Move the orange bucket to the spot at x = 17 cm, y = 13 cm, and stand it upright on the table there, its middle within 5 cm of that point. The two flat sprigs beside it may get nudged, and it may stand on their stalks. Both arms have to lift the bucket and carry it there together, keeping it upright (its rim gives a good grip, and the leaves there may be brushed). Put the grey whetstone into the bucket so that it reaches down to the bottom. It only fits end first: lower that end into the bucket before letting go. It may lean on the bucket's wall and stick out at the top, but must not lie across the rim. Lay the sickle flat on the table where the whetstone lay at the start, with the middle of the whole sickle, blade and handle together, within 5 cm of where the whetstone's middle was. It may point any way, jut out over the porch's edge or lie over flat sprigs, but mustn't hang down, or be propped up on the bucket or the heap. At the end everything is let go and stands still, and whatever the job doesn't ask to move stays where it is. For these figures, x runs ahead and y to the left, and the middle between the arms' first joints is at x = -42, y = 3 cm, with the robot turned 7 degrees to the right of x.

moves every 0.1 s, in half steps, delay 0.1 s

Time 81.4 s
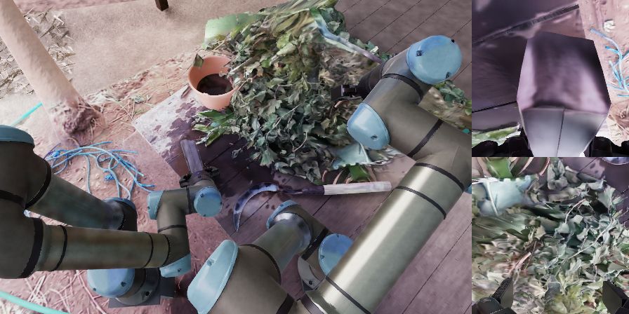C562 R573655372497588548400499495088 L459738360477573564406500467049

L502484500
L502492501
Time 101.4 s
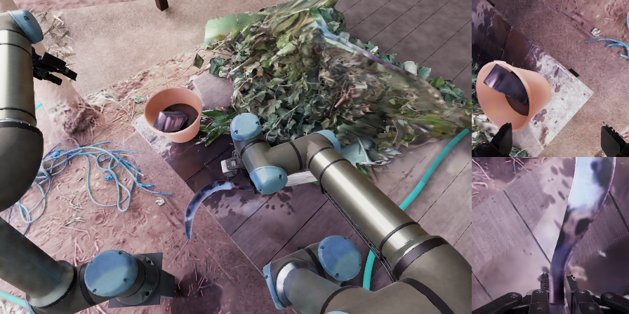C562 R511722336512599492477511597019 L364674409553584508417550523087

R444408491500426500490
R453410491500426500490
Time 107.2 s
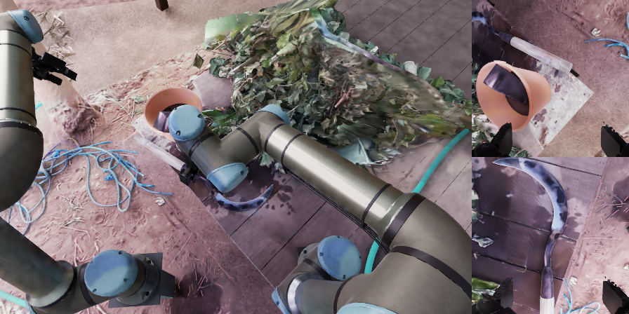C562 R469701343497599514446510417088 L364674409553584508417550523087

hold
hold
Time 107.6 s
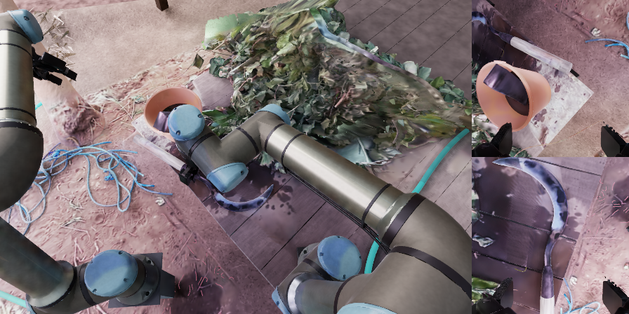C562 R469701343497599515446511417088 L364674409553584508417550523087

hold
hold
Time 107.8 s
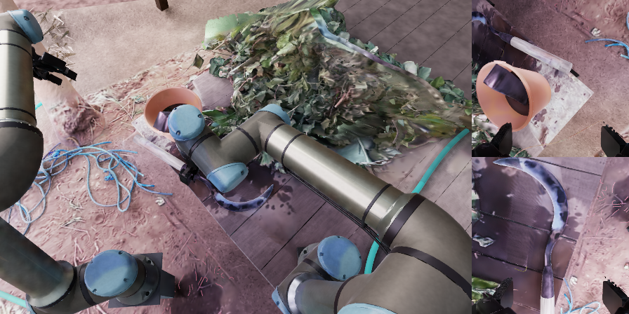C562 R469701343497599515446511417088 L364674409553584508417550523087

hold
hold
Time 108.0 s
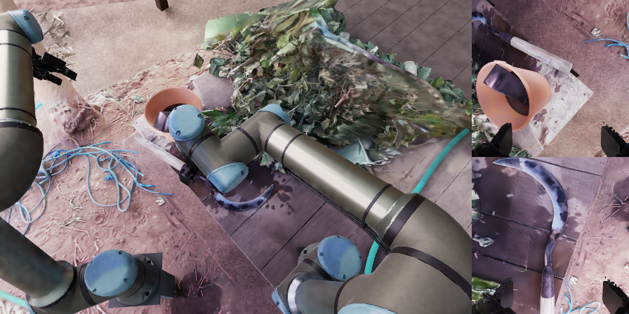C562 R469701343497599515446511417088 L364674409553584508417550523087

hold
hold
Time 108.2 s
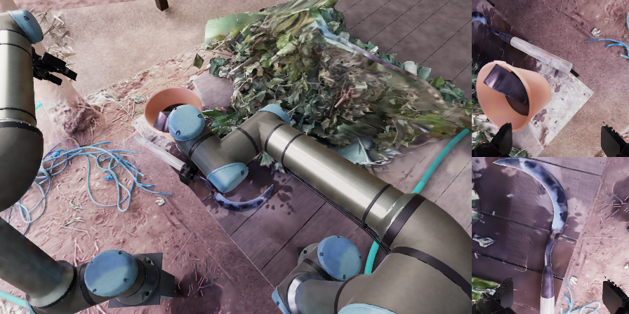C562 R469701343497599515446511417088 L364674409553584508417550523087

hold
hold
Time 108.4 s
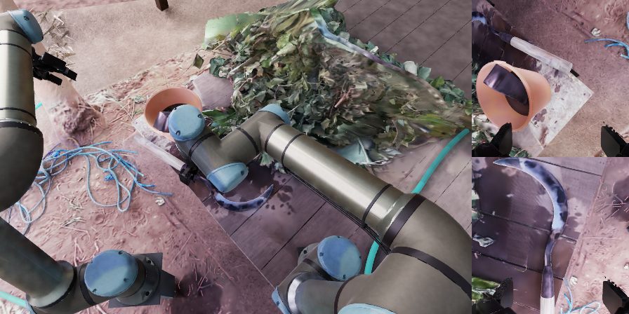C562 R469701343497599515446511417088 L364674409553584508417550523087

done
